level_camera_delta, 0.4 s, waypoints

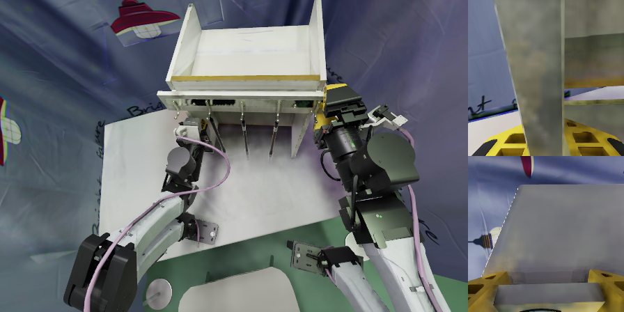R 154 369 254, -15 5 99, 5 100 -4, 62. L -172 544 322, 10 7 99, 100 1 -10, 12. Camera 734, -11 93 35, 99 11 0

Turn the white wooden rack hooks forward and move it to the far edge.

R495491497502497504493 L499501500499499498493
